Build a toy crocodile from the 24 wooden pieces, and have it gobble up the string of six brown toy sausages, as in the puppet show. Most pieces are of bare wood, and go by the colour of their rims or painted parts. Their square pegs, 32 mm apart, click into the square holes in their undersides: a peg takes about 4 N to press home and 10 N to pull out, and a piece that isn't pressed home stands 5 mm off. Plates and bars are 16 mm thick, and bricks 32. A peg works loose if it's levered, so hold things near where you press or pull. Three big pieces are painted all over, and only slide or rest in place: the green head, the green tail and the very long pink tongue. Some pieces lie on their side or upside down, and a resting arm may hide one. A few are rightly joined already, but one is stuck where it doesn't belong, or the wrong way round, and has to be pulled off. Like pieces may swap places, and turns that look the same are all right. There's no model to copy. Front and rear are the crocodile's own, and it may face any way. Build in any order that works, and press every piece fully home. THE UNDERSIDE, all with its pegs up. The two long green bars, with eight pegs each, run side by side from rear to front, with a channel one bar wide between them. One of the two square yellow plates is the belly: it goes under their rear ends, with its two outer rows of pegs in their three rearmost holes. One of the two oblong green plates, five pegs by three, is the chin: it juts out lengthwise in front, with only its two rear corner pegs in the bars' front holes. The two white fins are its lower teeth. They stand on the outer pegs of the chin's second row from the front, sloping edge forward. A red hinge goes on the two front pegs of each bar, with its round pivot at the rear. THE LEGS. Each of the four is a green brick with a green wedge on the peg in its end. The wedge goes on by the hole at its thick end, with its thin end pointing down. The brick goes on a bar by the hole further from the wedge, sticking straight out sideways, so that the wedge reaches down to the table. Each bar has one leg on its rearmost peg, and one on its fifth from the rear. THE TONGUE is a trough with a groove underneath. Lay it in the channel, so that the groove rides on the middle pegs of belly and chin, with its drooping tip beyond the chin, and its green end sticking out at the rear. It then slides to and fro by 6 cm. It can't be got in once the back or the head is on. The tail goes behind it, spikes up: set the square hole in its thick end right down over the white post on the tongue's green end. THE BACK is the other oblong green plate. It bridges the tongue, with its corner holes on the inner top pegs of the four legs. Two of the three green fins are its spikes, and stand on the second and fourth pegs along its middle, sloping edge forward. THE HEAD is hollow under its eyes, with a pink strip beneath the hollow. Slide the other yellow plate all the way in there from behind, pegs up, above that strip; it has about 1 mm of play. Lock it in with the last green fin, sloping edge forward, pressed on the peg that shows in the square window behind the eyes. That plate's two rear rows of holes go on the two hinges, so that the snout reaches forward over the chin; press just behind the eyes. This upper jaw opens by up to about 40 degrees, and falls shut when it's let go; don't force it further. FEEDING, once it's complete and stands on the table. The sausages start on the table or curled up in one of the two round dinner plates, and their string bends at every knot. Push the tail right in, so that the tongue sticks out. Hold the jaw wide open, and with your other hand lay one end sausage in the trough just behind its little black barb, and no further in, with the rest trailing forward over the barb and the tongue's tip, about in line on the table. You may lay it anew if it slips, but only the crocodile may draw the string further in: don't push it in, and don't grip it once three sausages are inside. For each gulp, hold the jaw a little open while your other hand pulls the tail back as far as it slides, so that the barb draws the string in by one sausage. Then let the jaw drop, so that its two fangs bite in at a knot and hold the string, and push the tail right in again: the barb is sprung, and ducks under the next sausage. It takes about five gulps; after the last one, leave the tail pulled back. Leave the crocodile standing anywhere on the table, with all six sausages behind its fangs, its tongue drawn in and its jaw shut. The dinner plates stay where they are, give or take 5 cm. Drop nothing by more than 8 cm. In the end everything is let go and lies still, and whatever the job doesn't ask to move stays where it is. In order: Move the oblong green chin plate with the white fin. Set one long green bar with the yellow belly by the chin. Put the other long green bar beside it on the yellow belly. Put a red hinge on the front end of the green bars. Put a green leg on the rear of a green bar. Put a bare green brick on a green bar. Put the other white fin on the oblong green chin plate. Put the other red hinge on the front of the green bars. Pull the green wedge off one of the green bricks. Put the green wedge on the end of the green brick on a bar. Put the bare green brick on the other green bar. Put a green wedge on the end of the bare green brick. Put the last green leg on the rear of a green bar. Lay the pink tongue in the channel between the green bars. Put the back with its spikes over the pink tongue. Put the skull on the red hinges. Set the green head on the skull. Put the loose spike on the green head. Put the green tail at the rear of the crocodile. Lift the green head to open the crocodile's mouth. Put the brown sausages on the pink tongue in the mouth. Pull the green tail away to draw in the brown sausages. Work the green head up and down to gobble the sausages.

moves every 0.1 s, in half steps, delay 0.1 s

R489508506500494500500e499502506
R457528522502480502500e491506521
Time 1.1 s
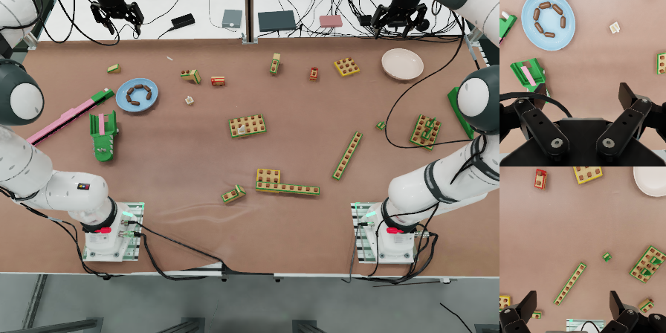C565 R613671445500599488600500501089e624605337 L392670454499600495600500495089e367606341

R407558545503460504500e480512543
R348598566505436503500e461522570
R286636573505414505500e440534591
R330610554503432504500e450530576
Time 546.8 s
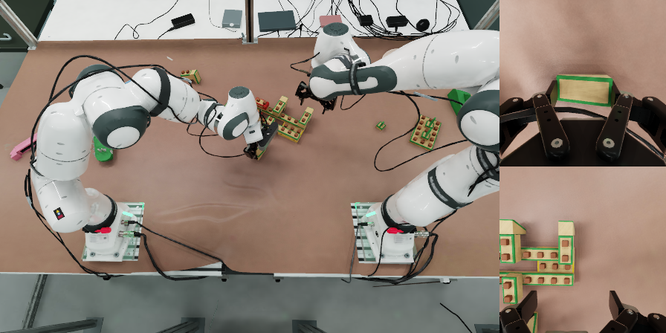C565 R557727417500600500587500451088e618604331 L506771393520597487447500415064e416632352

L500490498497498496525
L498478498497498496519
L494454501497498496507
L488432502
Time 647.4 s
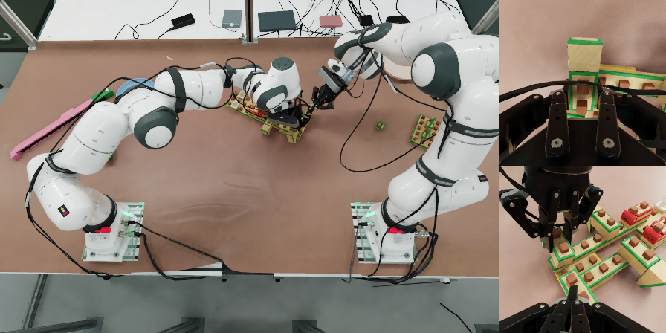C565 R561753432440572465453503588000e618621369 L545756414523597494414523545032e425660365

R492532511506496497500 L498496498
R492532511506496497500
R492532511506496497500
R492532511506496497500
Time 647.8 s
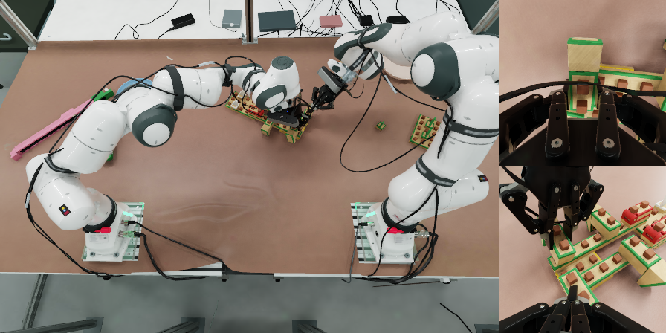C565 R561753432440572465453503588000e618621369 L544755414523597494414524544032e425660366

R492532511506496497500
R492532511506496497500
R492532511506496497500
R492532511506496497500
R492532511506496497500 L500506502
R492532511506496497500 L500510502
R492532511506498497500 L500514502
R492532511504498497500 L502518502
R492532511504498497500 L502520502
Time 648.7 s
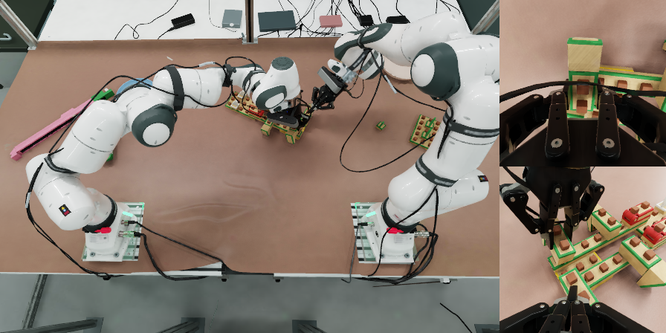C565 R561753432440572465452502588000e618621369 L544756414523597494414523545032e425660366

R492532511504498497500 L505522503
R492532511504498497500 L505520505
R492532511504498497500 L505520505
R492532511504498497500 L508520499
R492532511504498497500 L509520493
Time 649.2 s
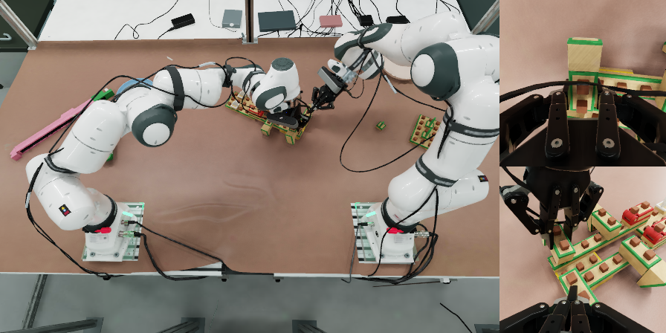C565 R561753432440572465452502588000e618621369 L544756413522597493414523545032e425660366

R492532511504498497500 L510518486
R492532511504498497500 L511518480
R492532511504498497500 L512518474
R492532511504498497500 L512518472
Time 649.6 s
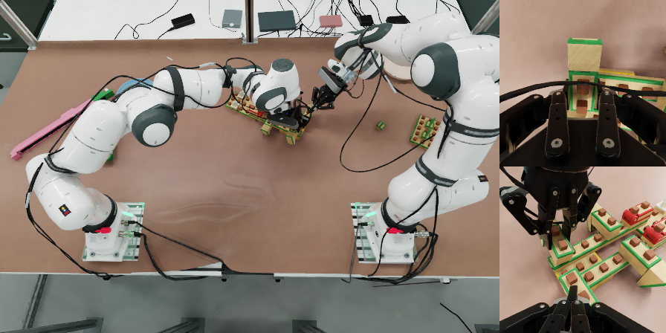C565 R561753432440572465452502588000e618621369 L545756412523597493414523545032e425660366

R492532511504498497500 L509516475
R492532511504498497500 L507516475
R492532511504498497500 L504516473
R492532511504498497500 L504512473
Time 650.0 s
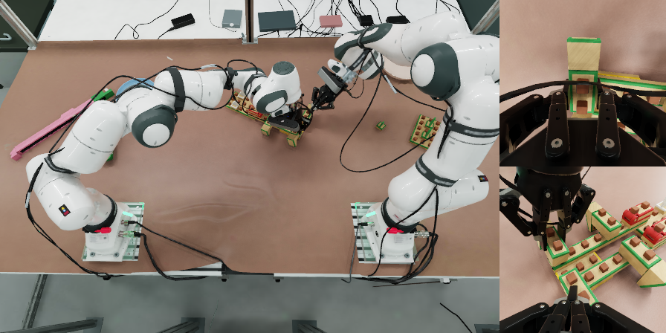C565 R561753432440572465452502588000e618621369 L545757411523597494414523545032e425660365

R492532511504498497500 L504512473
R492532511504498497500 L504512473
R492532511504498497500 L504512473507498503490
R492532511504498497500 L505512475515498506490
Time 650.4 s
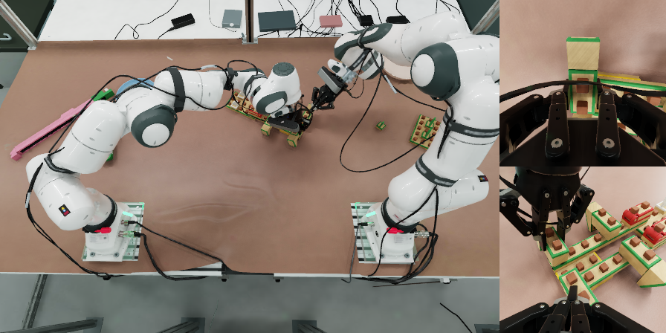C565 R561753432440572465452502588000e618621369 L545757410523597495414523545032e425659364

R492532511504498497500 L505512475523496507490
R492532511504498497500 L505512475527496508490
R492532511504498497500 L503512477528496510490
R492532511504498497500 L503512477528498510490
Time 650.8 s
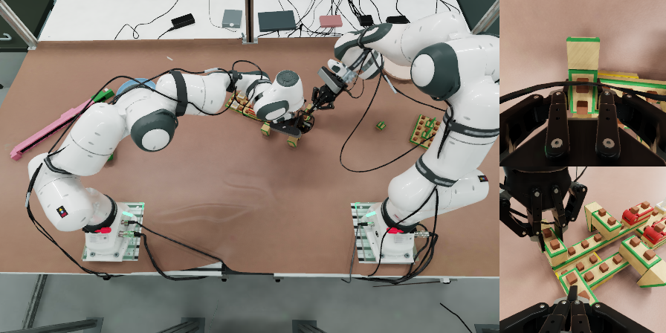C565 R561753432440572465452502588000e618621369 L546758410519598509412513546032e427656360

R492532511504498497500 L501512480528498510490
R492532511504498497500 L501510480528500510490
R492532511504498497500 L499510482519498507490
R492532511504498497500 L499508482511498505490
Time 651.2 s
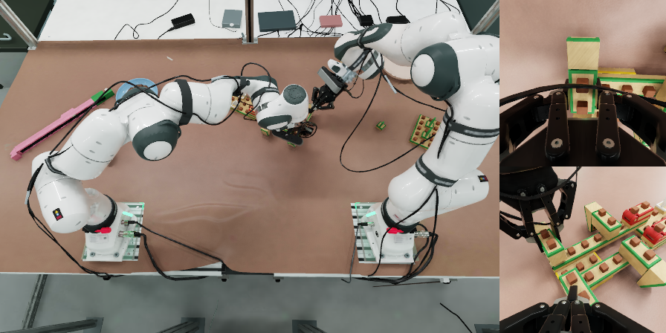C565 R561753432440572465452502588000e618621369 L546758409515596523412502547032e430655355

R492532511504498497500 L500508484
R492532513504498497500 L500510484
R492532511504498497500 L500510484
R492532513504498497500 L500510486
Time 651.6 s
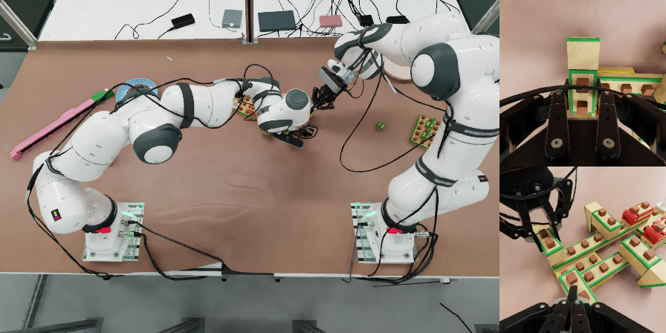C565 R561753432440572465452502588000e618621369 L546758409514596525411501546032e430655354

R492532513504498497500 L500510486
R492532513504498497500 L500510486
R492532513504498497500 L499508490490502501490
R492532513504498497500 L499506494482504505490
R492532513504498497500 L497508496475504508490
R492532513504498497500 L498508498469504510490
R492532513504498497500 L506510511473504510490
R492532513504498497500 L513512520477504507490
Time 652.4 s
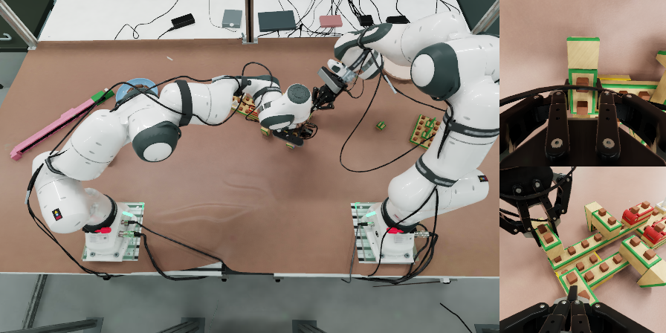C565 R561753432440572465452502588000e618621369 L543757407508598515411500546032e430656355

R493532511504498497500 L521514521484504500490
R494532513504498497500 L525516517491504495490
R494532513504498497500 L522516513493504495490
R494532513504498497500 L518516510493504495490
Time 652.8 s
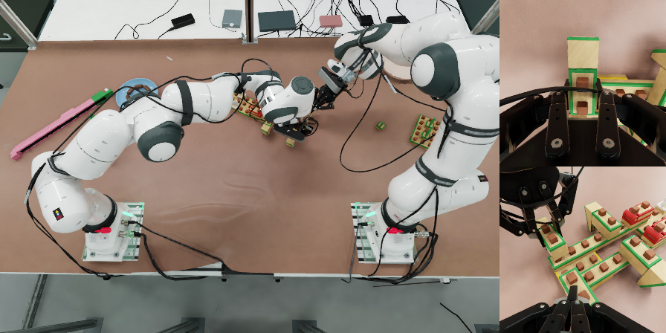C565 R561753432440572465452502588000e618621369 L543757408506599512411500545032e431660357

R492532511504498497500 L518514510493504495490
R494532513504498497500 L518514510495504495490
R494532513504498497500 L516512510495504497490
R494532513504498497500 L516512512495504497490
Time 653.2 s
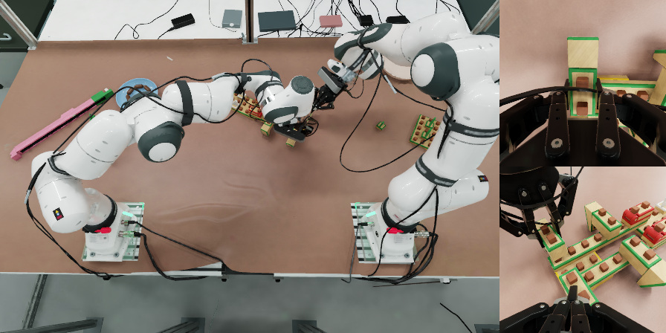C565 R561753432440572465452502588000e618621369 L543758408507599511411501546032e431660357

R494532513504498497500 L516512512495502497490
R494532513504498497500 L516512512495502497490
R493532511504498497500 L516512512495502495490
R494532513504498497500 L516512512497502494490
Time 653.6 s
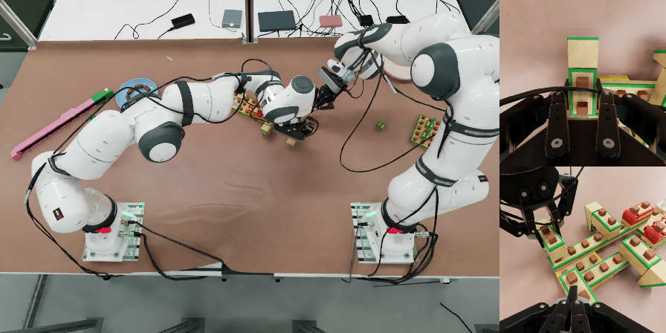C565 R561753432440572465452502588000e618621369 L544758408506599511411501546032e431661357

R494532513504498497500 L516512512497502494490
R493532511504498497500 L511508508493504491490
R493532511504498497500 L507506505490504487490
R494532513504498497500 L503502504488506484490
R493532511504498497500 L494498503487506482490
R492532511504498497500 L488496504480506477490
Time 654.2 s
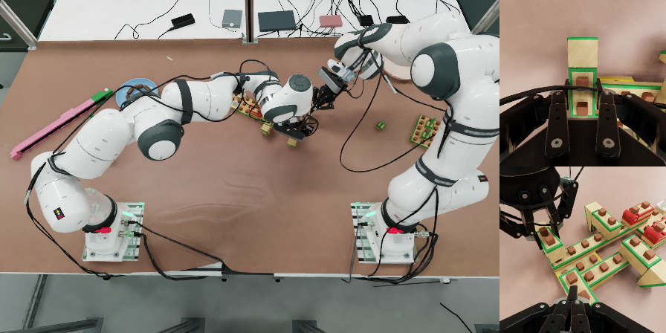C565 R561753432440572465452502588000e618621369 L545758408512599507412507547032e429659359

R493532511504498497500 L484494502475506469490
R494532513504498497500 L484496502473506465490
R493532511504498497500 L482496505473506465490
R494532513504498497500 L487498506480506477490
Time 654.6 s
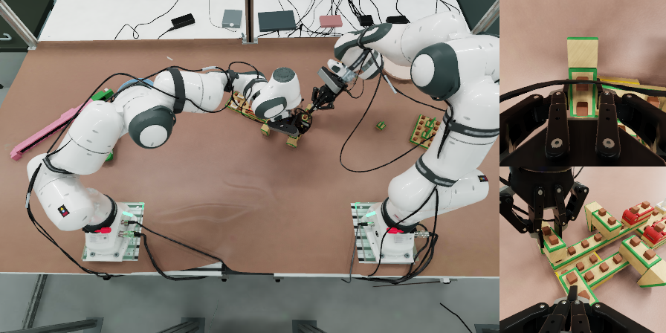C565 R561753432440572465452502588000e618621369 L544758409527596495415526546032e424656365

R493532511504498497500 L491500509488504486490
R493532511504498497500 L498498512495502493490
R493532511504498497500 L506498513
R492532511504498497500 L508498517e494520517
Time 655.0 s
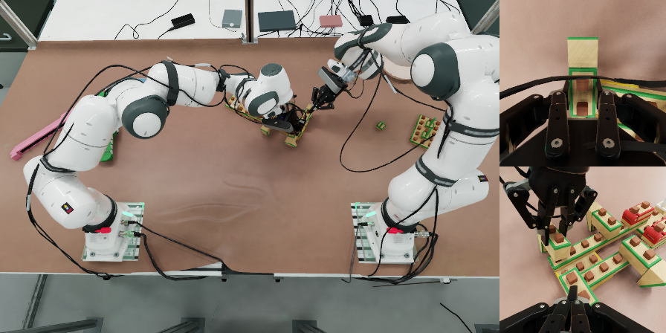C565 R561753432440572465452502588000e618621369 L543758409531595490417532545032e420654369

R494532513504498497500 L511500521e497524519
R493532511504498497500 L511500521
R492532511504498497500 L509500523
R493532511504498497500 L509500523
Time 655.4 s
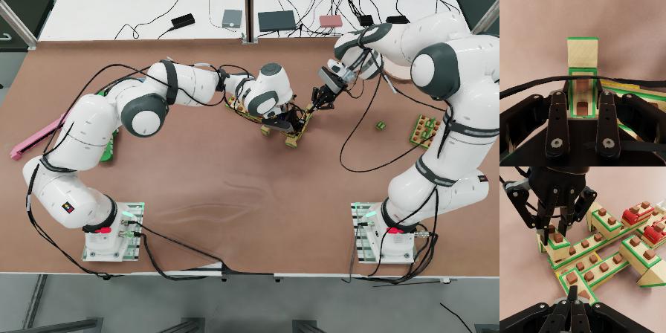C565 R561753432440572465452502588000e618621369 L543758409532594489417533545032e420655369

R493532511504498497500 L509500523
R493532511504498497500 L509500523
R494532513504498497500 L509500523
R492532511504498497500 L511500523
